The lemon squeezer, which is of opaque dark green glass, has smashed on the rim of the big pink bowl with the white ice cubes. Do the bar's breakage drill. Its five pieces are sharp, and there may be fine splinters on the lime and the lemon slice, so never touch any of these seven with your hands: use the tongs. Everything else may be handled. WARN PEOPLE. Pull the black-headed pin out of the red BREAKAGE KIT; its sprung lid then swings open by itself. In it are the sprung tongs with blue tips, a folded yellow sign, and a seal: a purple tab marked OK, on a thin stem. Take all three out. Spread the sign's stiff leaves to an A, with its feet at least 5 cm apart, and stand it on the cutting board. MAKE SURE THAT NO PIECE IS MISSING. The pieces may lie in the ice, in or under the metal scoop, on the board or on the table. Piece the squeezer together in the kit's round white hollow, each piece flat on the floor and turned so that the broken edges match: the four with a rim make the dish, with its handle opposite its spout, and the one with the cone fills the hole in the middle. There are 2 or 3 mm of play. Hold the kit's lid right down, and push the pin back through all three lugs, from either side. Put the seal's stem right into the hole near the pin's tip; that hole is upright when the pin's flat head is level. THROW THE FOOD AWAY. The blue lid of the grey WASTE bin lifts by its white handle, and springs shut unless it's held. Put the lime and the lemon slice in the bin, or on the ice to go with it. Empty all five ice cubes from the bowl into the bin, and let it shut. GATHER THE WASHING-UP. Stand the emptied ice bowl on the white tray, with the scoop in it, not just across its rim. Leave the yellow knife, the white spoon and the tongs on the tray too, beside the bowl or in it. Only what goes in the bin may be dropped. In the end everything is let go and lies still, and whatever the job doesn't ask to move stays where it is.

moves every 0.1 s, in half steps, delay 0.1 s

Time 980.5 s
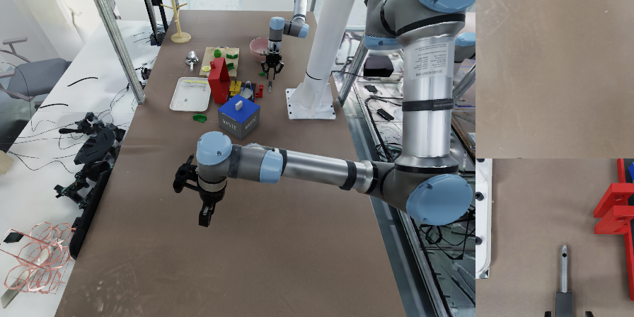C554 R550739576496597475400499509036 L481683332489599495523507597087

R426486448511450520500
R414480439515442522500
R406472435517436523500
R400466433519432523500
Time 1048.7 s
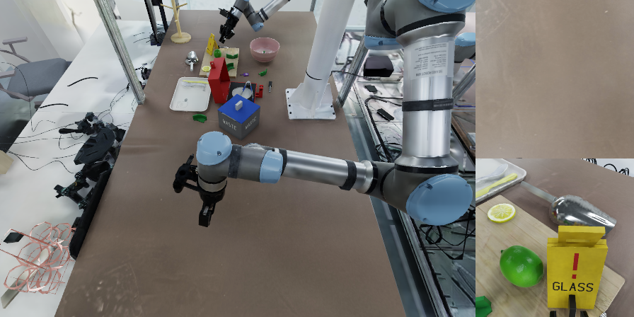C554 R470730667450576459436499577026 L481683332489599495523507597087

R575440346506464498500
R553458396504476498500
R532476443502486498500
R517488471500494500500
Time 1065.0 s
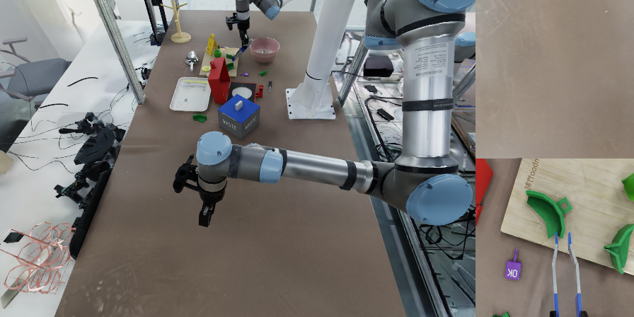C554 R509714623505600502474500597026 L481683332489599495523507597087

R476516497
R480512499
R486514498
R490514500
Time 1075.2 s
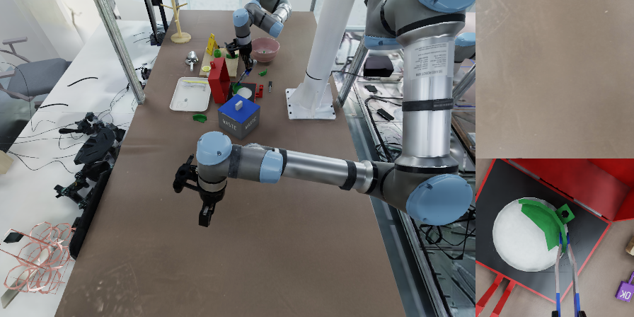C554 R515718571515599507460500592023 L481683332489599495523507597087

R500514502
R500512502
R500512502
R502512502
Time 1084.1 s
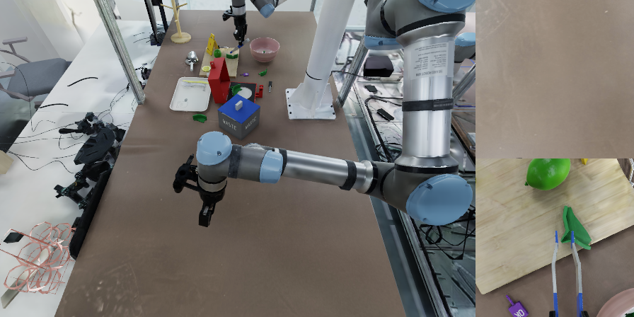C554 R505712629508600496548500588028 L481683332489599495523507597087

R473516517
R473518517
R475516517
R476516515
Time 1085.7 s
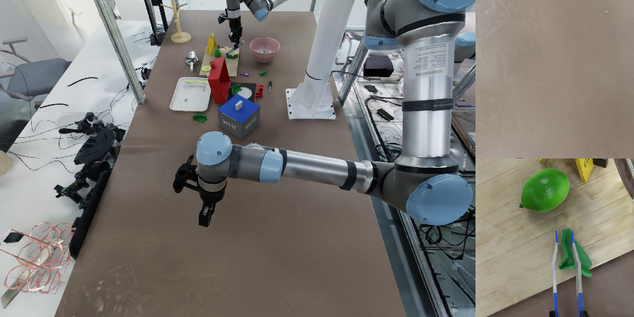C554 R498718634508600496548500588028 L481683332489599495523507597087

R500512498
R500512498
R500510498
R502510498
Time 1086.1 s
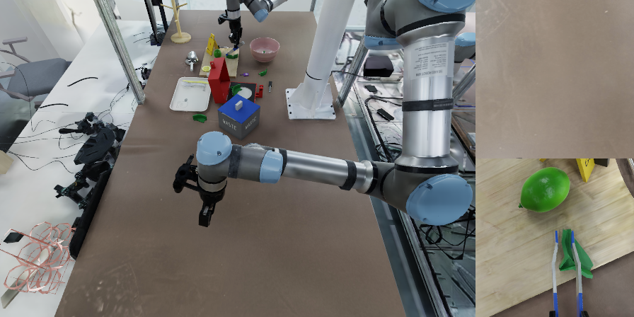C554 R498719634508600496548500588028 L481683332489599495523507597087

R502510498
R502510498
R502510498
R502510500
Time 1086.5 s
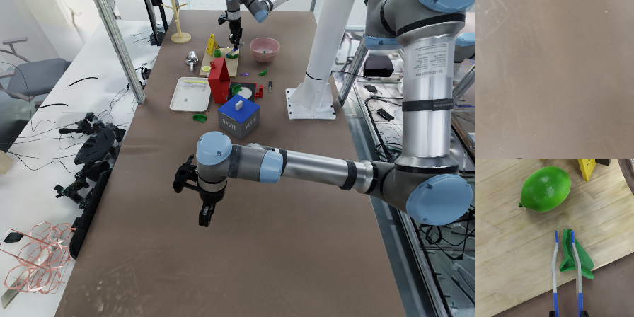C554 R498720634508600496548500588028 L481683332489599495523507597087

R502510500
R500512500
R500510500
R500508500
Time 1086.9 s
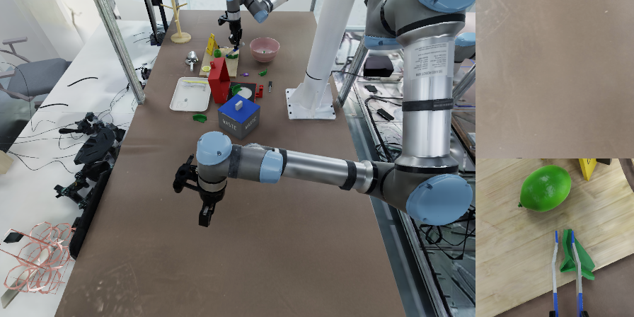C554 R498721634508600496548500588028 L481683332489599495523507597087

R502506498
R502504498
hold
hold
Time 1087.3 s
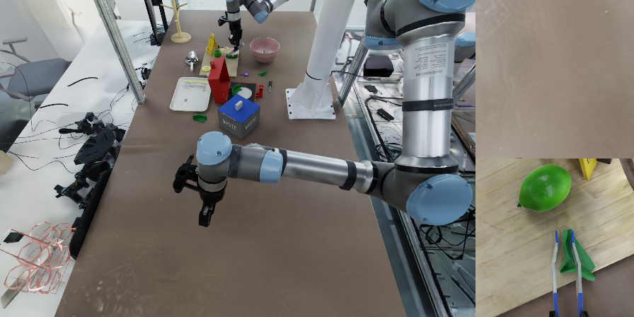C554 R498722634508600496548500588028 L481683332489599495523507597087

hold
R500500498500500500473
R500500500500500500473
R500500500500500500473
hold
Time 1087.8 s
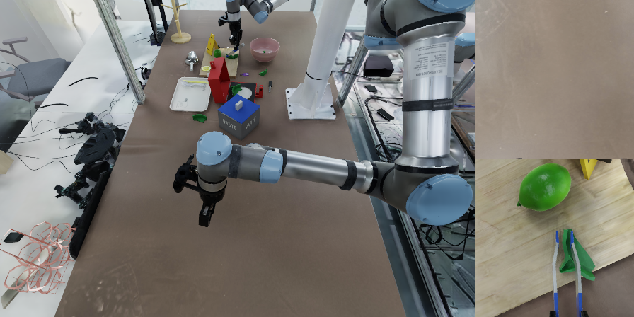C554 R498722634508600496548500588025 L481683332489599495523507597087

R500500500500500500478
R500500500500500500478
R500500500500500500478
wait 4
R500488500
R500476500
R500464500
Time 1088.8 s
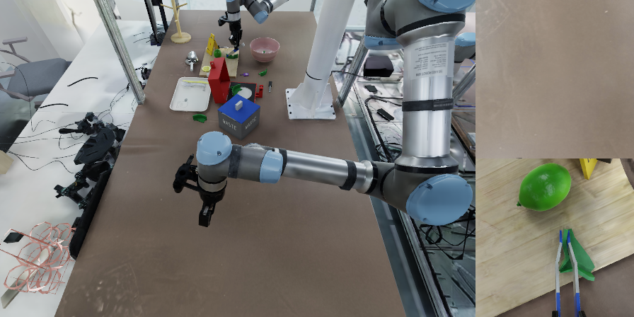C554 R498722634508600496548500588023 L481683332489599495523507597087

R498454500
R498450500
R498458500
R498460500
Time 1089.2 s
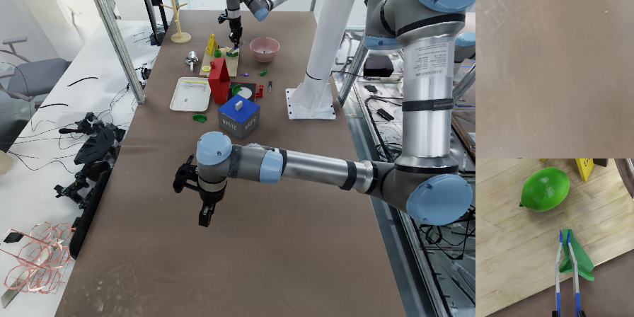C554 R498717634508600496548499588023 L481683332489599495523507597087

R500462498
R500470498
R500478498
R498486500
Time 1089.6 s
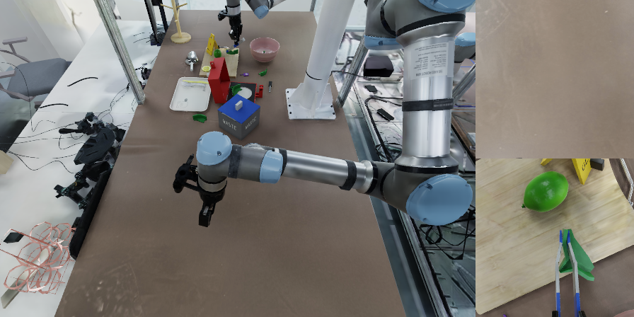C554 R498713634508600496548499588023 L481683332489599495523507597087

R498492500
R498494500
hold
hold
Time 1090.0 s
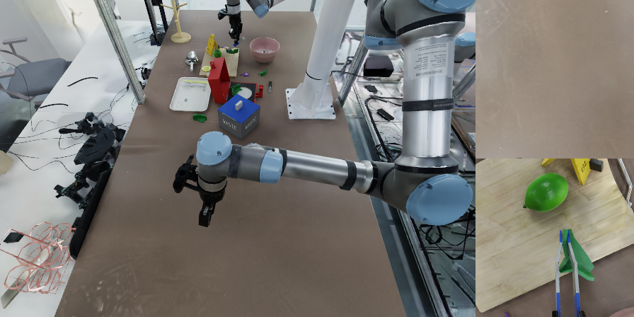C554 R498712634508600496548499588023 L481683332489599495523507597087

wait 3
R501502470500492500490
R513504392504468502490
R538502289508438502490
R538502301508442502490
R574490230508420502490
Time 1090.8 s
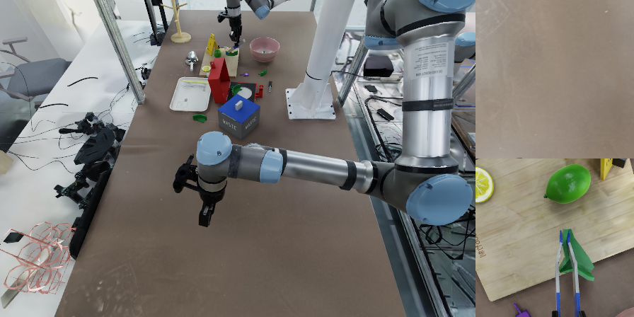C554 R499712623508600498538499592023 L481683332489599495523507597087

R564490290506438502490
R598474245506422502490
R582476307504440502490
R604464291504434502490
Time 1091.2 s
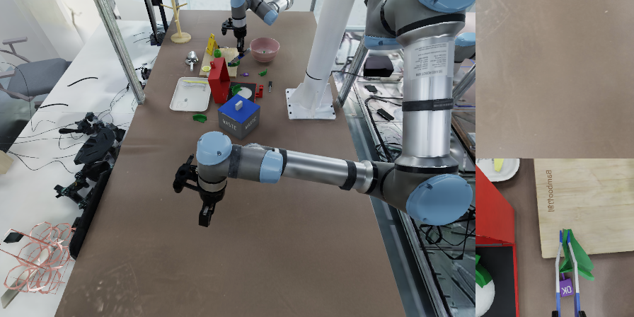C554 R506711595507600503510496599023 L481683332489599495523507597087

R597462321502442502490
R576470368502456500490
R553478414500470500490
R531488453500484500490
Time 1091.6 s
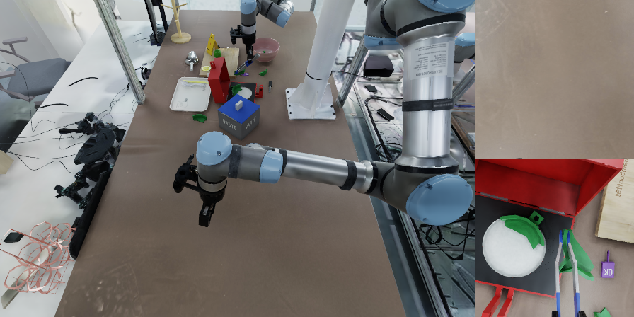C554 R517707573505600506486495599023 L481683332489599495523507597087

R517494477500492500490
R510498490
R506500494
R504502496
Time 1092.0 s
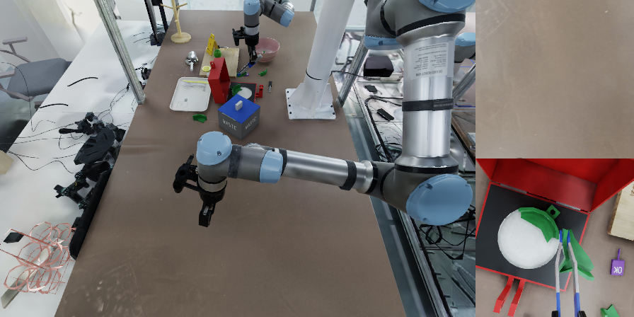C554 R520705569504600506481495598023 L481683332489599495523507597087

R502502498
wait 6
R513526454500486500490
R542568371500462500490
R559588326500448502490
R553576346500454502490
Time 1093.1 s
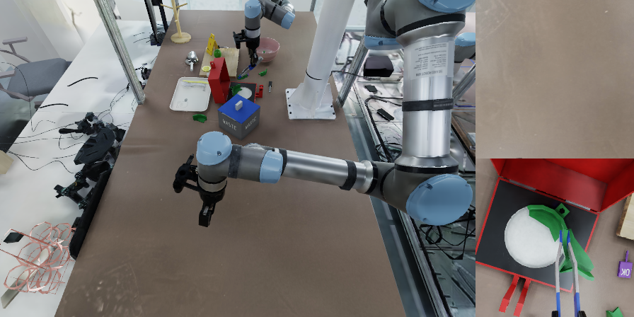C554 R521709563504600507475494597023 L481683332489599495523507597087

R541554389498468502490
R526530437498482500490
R513514470498492500490
R506506486
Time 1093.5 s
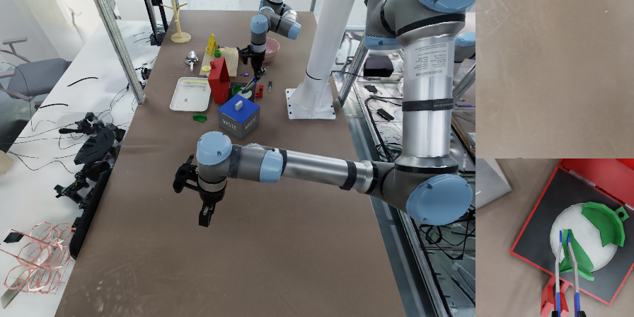C554 R527716548502600507461495592023 L481683332489599495523507597087

R502502494
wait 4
R500506498
R500512498
R500512498
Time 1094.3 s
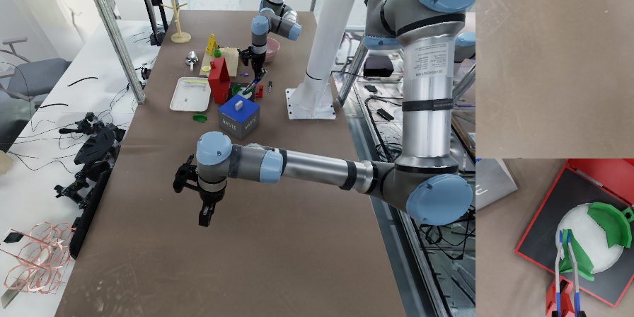C554 R527717547502600506460495591023 L481683332489599495523507597087

R502516500
R502518502
R502518502
R500520504502500500490
